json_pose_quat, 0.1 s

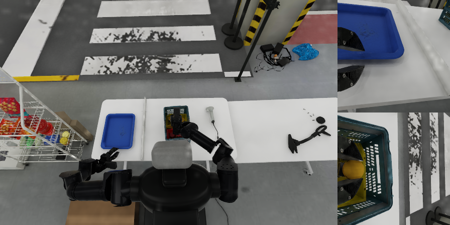R 597 -46 168, 73 -3 -69, -5 -100 -1, 33. L 365 441 52, 67 -34 -66, -70 3 -72, 29. Camera -107 9 1489, 49 0 -87, -4 -100 -2
{"right": {"position": [0.597, -0.046, 0.168], "rotation": [0.007, 0.918, -0.025, 0.395], "gripper": 0.033}, "left": {"position": [0.365, 0.441, 0.052], "rotation": [0.162, -0.584, 0.700, -0.377], "gripper": 0.029}}

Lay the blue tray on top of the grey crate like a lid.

{"right": {"position": [0.593, -0.044, 0.131], "rotation": [0.007, 0.920, -0.023, 0.392], "gripper": 0.015}, "left": {"position": [0.386, 0.439, 0.039], "rotation": [0.163, -0.585, 0.698, -0.379]}}
